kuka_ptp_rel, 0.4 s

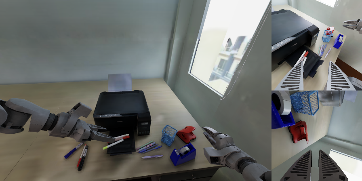R joints -115 -61 15 -140 -51 -39 7, 459 -370 166, 92 -6 -38, 38 21 90, 24. L joints 79 70 -33 -135 -72 61 -26, 397 161 217, 33 -62 -71, -75 -63 20, 81. Base. Camera 46 28 675, 86 -1 -51, -1 -100 0

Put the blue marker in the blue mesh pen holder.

R: GRIP(24.2)
L: PTP_REL {A1 13.60, A2 -1.18, A3 -10.90, A4 6.97, A5 23.48, A6 -4.77, A7 -18.89}
L: GRIP(81.7)
